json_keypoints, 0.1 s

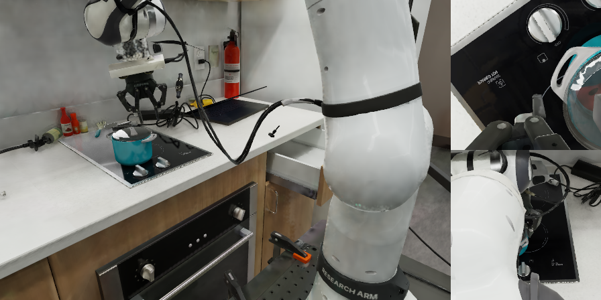R 634 -40 329, -6 -12 -99, 54 83 -14, 42. Camera -107 419 587, 64 -67 -39, -72 -69 0
{"arm": {"points": [641.7, -25.0, 447.5, 617.3, -65.7, 333.0, 650.7, -13.8, 324.4]}}

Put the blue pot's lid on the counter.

{"arm": {"points": [675.9, -6.8, 470.7, 658.0, -34.6, 351.3, 691.0, 17.7, 350.2]}}
